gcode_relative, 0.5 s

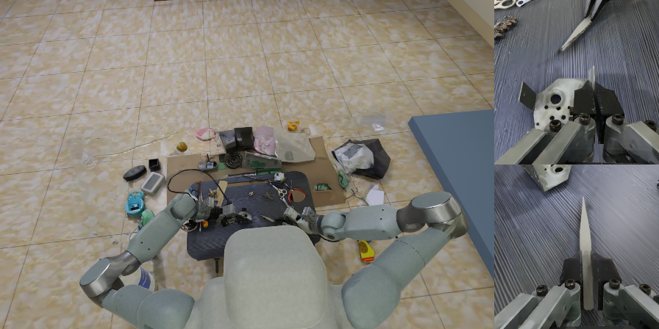R 417 -107 16, 41 64 -66, 84 -54 0, 9. L 426 27 44, 0 -79 -61, -100 2 -3, 2. Camera -86 37 1217, 56 -3 -83, -9 -100 -3

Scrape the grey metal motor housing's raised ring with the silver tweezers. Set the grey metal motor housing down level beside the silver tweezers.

T1 G91 G1 X0.1 Y0.1 Z-1.9 A0.0 B0.0 C0.0 S0.0
T2 G91 G1 X-0.1 Y-0.1 Z-1.7 A0.0 B0.0 C0.0 S0.0
